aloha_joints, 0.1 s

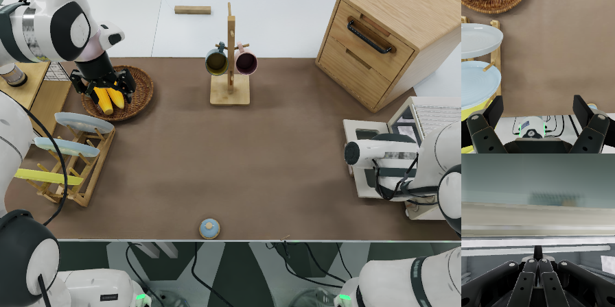R joints -15 4 7 -149 -93 121 -28, 438 -624 52, 17 -89 -43, 98 18 3, 0. L joints 1 -11 -6 -108 -2 92 -1, 477 352 304, -8 -4 -100, -2 -100 4, 88. Camera -42 42 949, 48 -1 -88, -1 -100 1
[0.015, -0.187, -0.102, -1.883, -0.043, 1.611, -0.023, 1.00, -0.269, 0.062, 0.126, -2.606, -1.631, 2.109, -0.482, 0.00]

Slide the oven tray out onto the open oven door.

[0.015, -0.187, -0.102, -1.883, -0.043, 1.611, -0.023, 1.00, -0.244, 0.064, 0.154, -2.633, -1.550, 2.133, -0.500, 0.01]
